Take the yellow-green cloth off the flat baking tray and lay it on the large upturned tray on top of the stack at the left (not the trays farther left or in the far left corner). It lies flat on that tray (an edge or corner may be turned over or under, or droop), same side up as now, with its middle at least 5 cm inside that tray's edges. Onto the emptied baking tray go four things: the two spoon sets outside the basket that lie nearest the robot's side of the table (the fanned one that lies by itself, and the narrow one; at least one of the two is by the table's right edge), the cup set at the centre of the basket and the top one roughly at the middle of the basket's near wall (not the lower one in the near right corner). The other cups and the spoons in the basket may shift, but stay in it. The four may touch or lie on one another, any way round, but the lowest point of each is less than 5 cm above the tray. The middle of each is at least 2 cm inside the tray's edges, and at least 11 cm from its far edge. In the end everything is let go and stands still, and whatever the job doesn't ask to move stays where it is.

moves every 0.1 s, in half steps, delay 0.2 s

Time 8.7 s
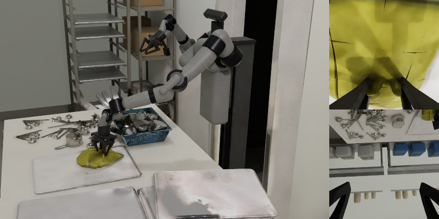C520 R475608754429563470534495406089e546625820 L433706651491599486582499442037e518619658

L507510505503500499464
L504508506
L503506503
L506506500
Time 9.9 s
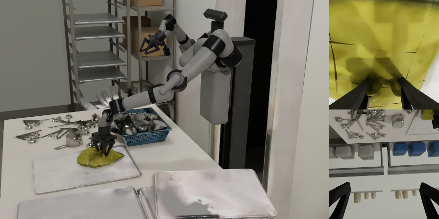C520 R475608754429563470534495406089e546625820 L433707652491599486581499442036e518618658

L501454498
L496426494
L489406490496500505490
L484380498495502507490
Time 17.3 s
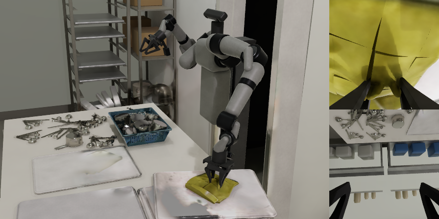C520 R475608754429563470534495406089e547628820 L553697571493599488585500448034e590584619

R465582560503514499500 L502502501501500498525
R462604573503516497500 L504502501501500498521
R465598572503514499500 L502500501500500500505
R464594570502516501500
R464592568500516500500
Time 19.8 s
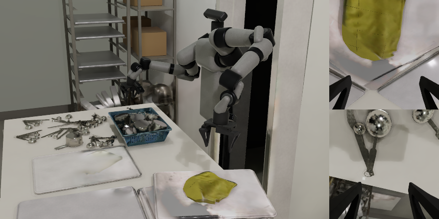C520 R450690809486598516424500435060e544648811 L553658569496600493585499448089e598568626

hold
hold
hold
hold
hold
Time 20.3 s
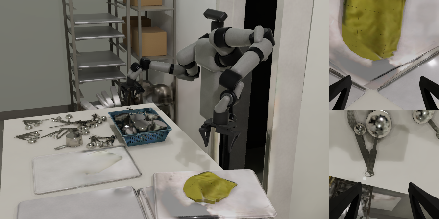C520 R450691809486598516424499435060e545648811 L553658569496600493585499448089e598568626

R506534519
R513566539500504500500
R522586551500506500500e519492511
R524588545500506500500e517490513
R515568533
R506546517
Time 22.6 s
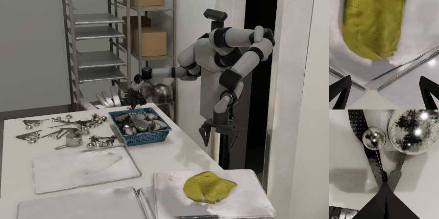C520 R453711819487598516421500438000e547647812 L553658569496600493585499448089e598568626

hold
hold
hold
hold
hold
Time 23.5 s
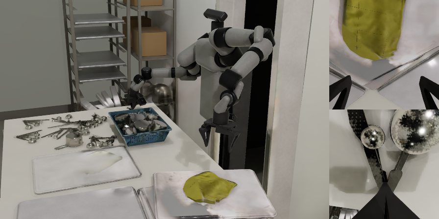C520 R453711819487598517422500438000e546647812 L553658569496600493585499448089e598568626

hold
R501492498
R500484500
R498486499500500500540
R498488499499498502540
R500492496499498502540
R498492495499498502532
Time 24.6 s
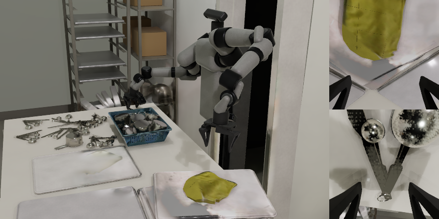C520 R453710819486598517421500438061e546647812 L553658569496600493585499448089e598568626

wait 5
R501504496
R504510495
R503516497
R504520500
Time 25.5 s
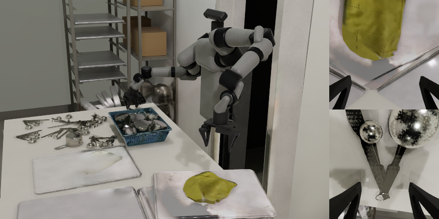C520 R452709818486597517422500437061e546647812 L553658569496600493585499448089e598568626

R503516499
R501508503
R501506503
R501506503
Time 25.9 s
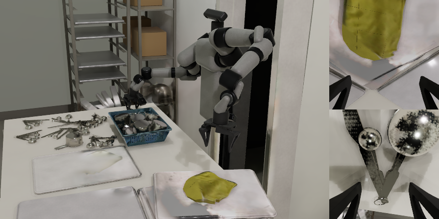C520 R453711818486597517423500437061e547647812 L553658569496600493585499448089e598568626

R501506503
R500506504
R501506503
R502504501
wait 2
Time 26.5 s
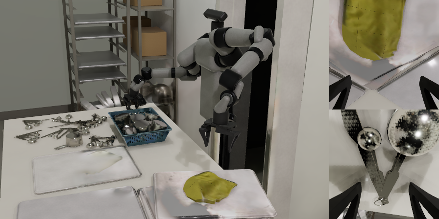C520 R453711818486597517422499437061e547647812 L553658569496600493585499448089e598568626

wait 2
R500502500
hold
R500502500500500500460
R499500502500500500460
R497500501500500500460
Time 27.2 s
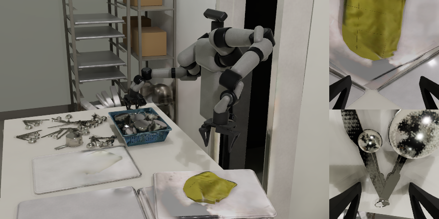C520 R453711818486597517422500437047e547647812 L553658569496600493585499448089e598568626

R498500499500500500474
R500502500500500500488
R500502500500500500489
R500500500500500500489
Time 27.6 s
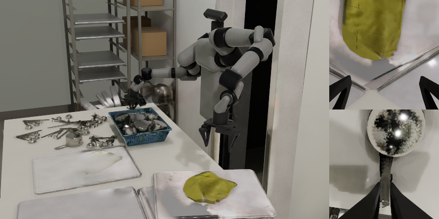C520 R453711818486597517422500438012e547647812 L553658569496600493585499448089e598568626

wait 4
R500468500
R501434498
R498390489501496503490
R500372472502490505490
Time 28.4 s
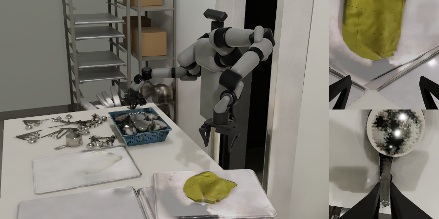C520 R454704819487598518421501439012e548647812 L553658569496600493585499448089e598568626

R494372457503490503490
R490382447504490501490e488458527
R467410422503486503490e465442536
R444428403504478506490
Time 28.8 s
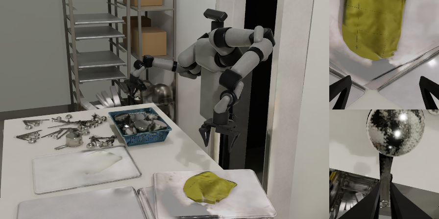C520 R452681810484597517424499435012e545642815 L553658569496600493585499448089e598568626

R439466382501474503490
R430476383500478504490e406408523
R424478382502480505490e391374519
R426480383505478504490
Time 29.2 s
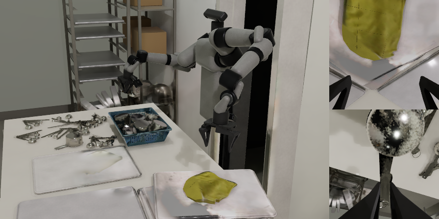C520 R442677790482597514432498427012e533628818 L553658569496600493585499448089e598568626

R433480381502478505490
R430468384504478508490
R434476367506476507490e374340372
R446500341506474502490e386406358
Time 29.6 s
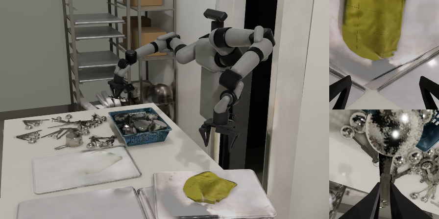C520 R430673770478597511441495419012e511600813 L553658569496600493585499448089e598568626

R477522325503474497490e404454362
R495526340504478495490
R504518363503484492490
R503506365502488494490
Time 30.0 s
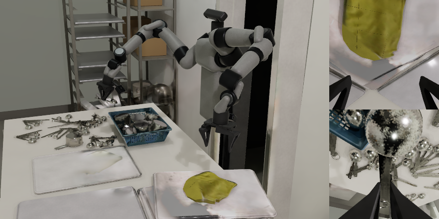C520 R421673737475596509454497411012e493583789 L553658569496600493585499448089e598568626

R521506358502486494490
R529504359501486496490
R536506364502488494490
R539510365504490495490
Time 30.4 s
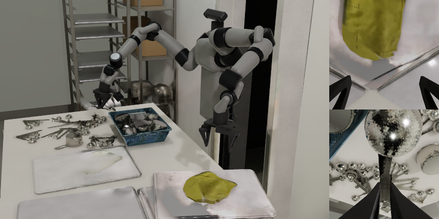C520 R422672714475597507460497408012e487586774 L553658569496600493585499448089e598568626

R548510375494486500490
R540520438491492497490
R518520492
R505502498
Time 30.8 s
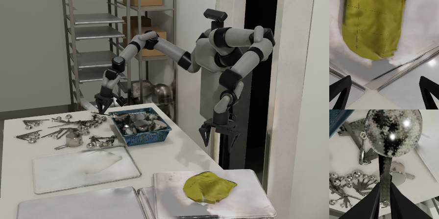C520 R429674692476597503467495406012e485594765 L553658569496600493585499448089e598568626

R502494494
R502494494
R502494494
R502494494
R502496494
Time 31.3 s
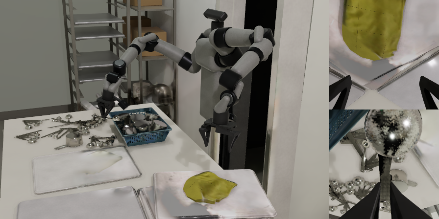C520 R430675692477597504466496406012e484596765 L553658569496600493585499448089e598568626

R501498496
hold
hold
hold
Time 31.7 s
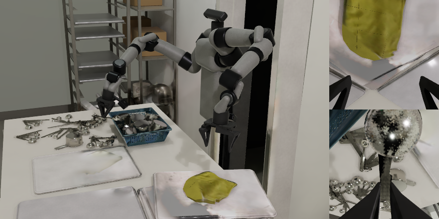C520 R430675692477597503467495406012e485595765 L553658569496600493585499448089e598568626

R495494509501500503490e500496504
R477480532504502506490e501484513
R450456571509506510490e504468529
R427434611514510514490e511452545
R420410641518512515490e518442560
R425390662518514515490e527434570
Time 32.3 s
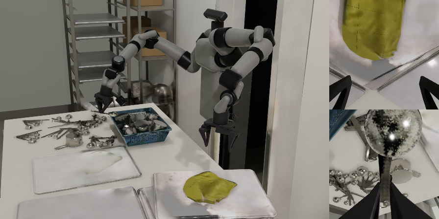C520 R422667703471595509463498407012e486590771 L553658569496600493585499448089e598568626

R437378677516518514490e538432580
R454372688514520514490e548436588
R477374683509518510490e560446592
R503388670504514506490e566460593
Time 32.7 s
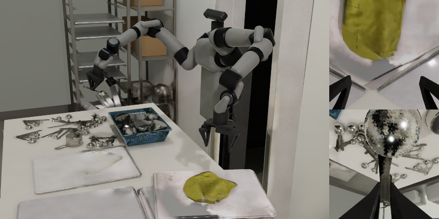C520 R408645739464590525452505413012e493578785 L553658569496600493585499448089e598568626

R524406649499512502490e568478591
R540428615494506498490e567496584
R548448578488496498490e561514576
R552466538484488496490e550530566
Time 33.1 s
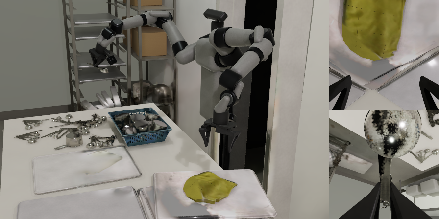C520 R412626770466589529444505418012e505573802 L553658569496600493585499448089e598568626

R550478497482480496490e536542552
R547482460484472498490e520550537
R545482431487464500490e506552524
R541474406488458504490e492552510
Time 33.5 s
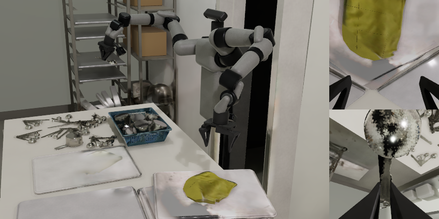C520 R422622773467593516453498412012e513579813 L553658569496600493585499448089e598568626

R542484405490458503490e485546501
R546518410498460495490e476542495
R544528416502464494490e469538491
R541520417503466497490e469530493
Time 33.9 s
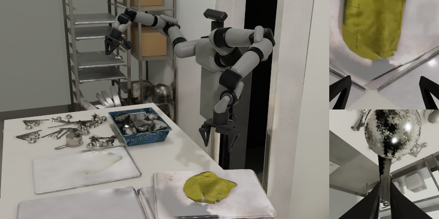C520 R430612752457590496483488402012e512587813 L553658569496600493585499448089e598568626

R530520441503474497490e471518498
R515516471503486497490e476510506
R509510488501494496490e482506513
R503508497e484502515
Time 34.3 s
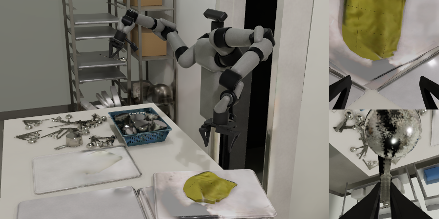C520 R435613742457590491498489401012e510591811 L553658569496600493585499448089e598568626

R502504501e486502516
R503504499e486502516
R503504499e486502516
R503506499e486502516
Re487502517
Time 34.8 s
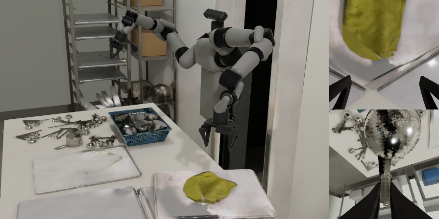C520 R435613741458590491498489401012e509591810 L553658569496600493585499448089e598568626

Re487502517
Re487502517
R499500504e500500500
R491498514499504502490e503500503
R480494531497512501490e506502507
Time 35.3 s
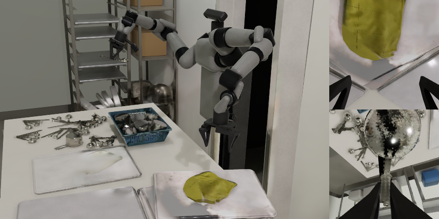C520 R435614742459591491499489401012e509591811 L553658569496600493585499448089e598568626

R469490548493520502490e510504512
R458480568490526505490e513506516
R454480583488532504490e516508519
R453482593486536503490e518512520
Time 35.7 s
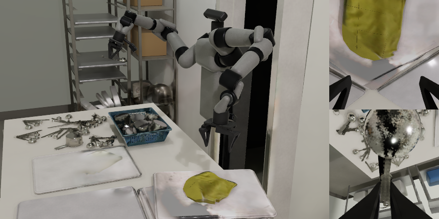C520 R431613749458591493489487401012e511592812 L553658569496600493585499448089e598568626

R452482602483538505490e518516520
R453486609480540503490e518520520
R458498614477540500490e516524519
R460510613475540499490e515530516
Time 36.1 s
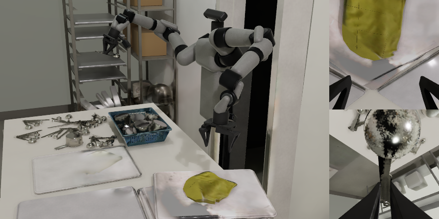C520 R421612772457590494462476410012e514595816 L553658569496600493585499448089e598568626

R465522606474540497490e512534513
R469540595470540493490e507540511
R471558579469536491490e500546506
R472564553469532491490e492554497
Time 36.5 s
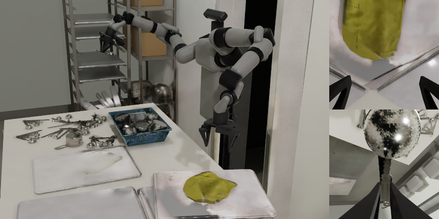C520 R415618790459591491441466427012e515601818 L553658569496600493585499448089e598568626

R469558520467526492490e483550487
R469568493468520488490e476546478
R470584461470516484490e468546471
R472590426473510481490e463544463
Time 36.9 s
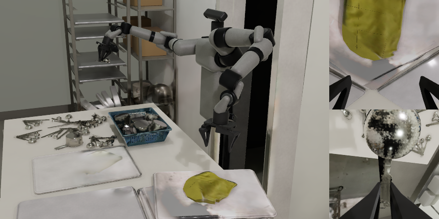C520 R410634797466592479425460447012e513610816 L553658569496600493585499448089e598568626

R471580395477502483490e455536454
R472566364480494484490e449528443
R477552338484490486490e445520435
R485540317490484488490e444512428
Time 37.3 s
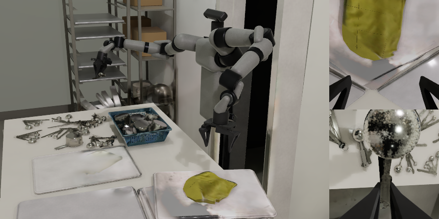C520 R407655779481592466418467454012e505617807 L553658569496600493585499448089e598568626

R495526306495478490490e444500422
R504512299500476494490e446490416
R515500299505472498490e449482413
R525490307508470501490e455474409
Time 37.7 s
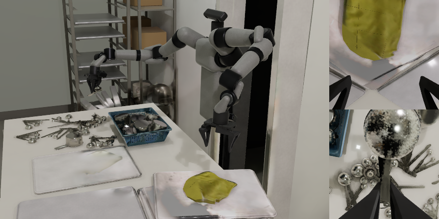C520 R408665743497593463422475443012e495618793 L553658569496600493585499448089e598568626

R533484318513470505490e461466409
R539480331518470509490e467460411
R542476347520470514490e475456412
R542474364522472517490e482454417
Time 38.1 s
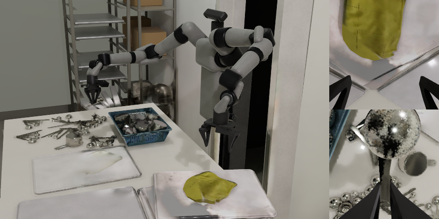C520 R416666708505596474437483425012e487612776 L553658569496600493585499448089e598568626

R539474382521474518490e489454421
R538476399520476520490e495456428
R532476414520478522490e499458434
R526478429520480522490e503462441
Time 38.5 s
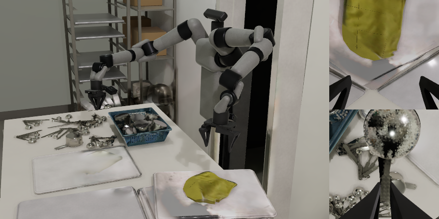C520 R426664686499600491454491412012e484604761 L553658569496600493585499448089e598568626

R520478439518484521490e504466448
R518480451515486518490e505472457
R514484462511490517490e506476466
R508488473508494514490e505482476
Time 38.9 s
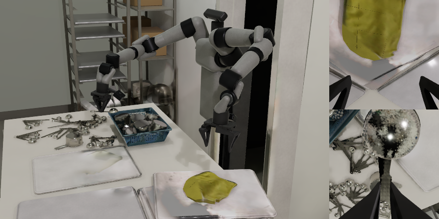C520 R431661675487599503467498406012e485598752 L553658569496600493585499448089e598568626

R502490484504496508490e504490484
R498492489e501494492
R498496493
R501498492
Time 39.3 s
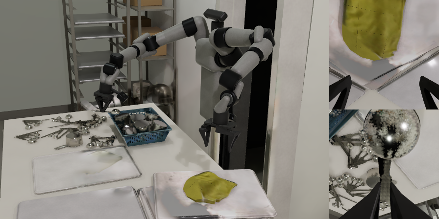C520 R432660672482598507469501405012e485595748 L553658569496600493585499448089e598568626

R502498490
R502498490
R500498494
hold
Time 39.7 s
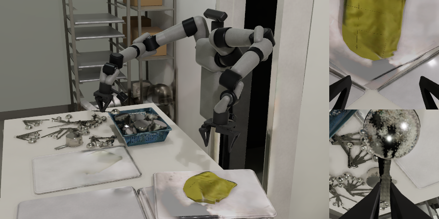C520 R432660672482598506470501405012e485595748 L553658569496600493585499448089e598568626

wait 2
R498548499
R497598497
R503630497503500499490
R510638497
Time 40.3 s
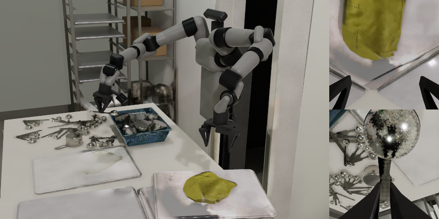C520 R430666671478597506470499405012e486599745 L553658569496600493585499448089e598568626

R510622491
R513614488
R513604488
R515598488
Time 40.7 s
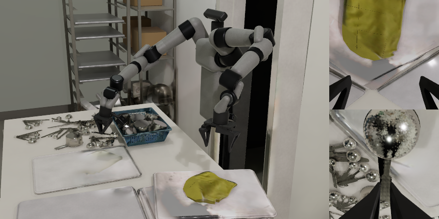C520 R429696672478597508469501405012e489611736 L553658569496600493585499448089e598568626

R517574489
R518550487
R516524487
R515510488
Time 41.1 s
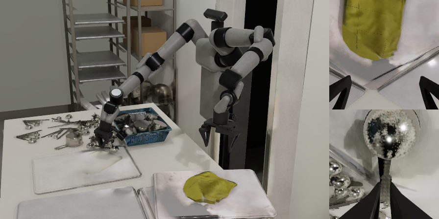C520 R429708672478597508469501405012e492615729 L553658569496600493585499448089e598568626

R509502493
R507502494
R506502496
R508502495
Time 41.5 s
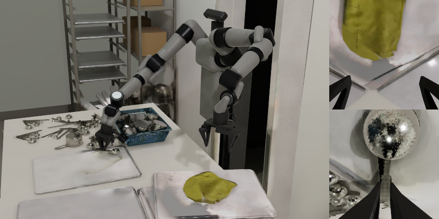C520 R430709671479597508469501405012e493617728 L553658569496600493585499448089e598568626

R505502498
R502504501
hold
hold
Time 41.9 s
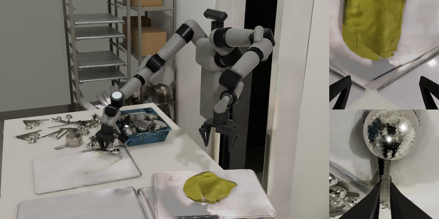C520 R430709670479598507470501405012e493617727 L553658569496600493585499448089e598568626

hold
hold
hold
R500500500499500502521
R500500500499502502521
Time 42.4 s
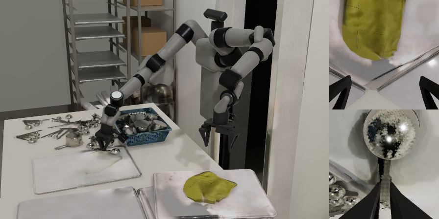C520 R430708670479598507470500405012e493617727 L553658569496600493585499448089e598568626

R498500506500502500517
R497498503
hold
hold
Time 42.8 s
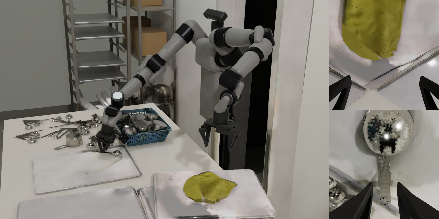C520 R431709670479598506470500405031e493617727 L553658569496600493585499448089e598568626

hold
hold
hold
R499448504
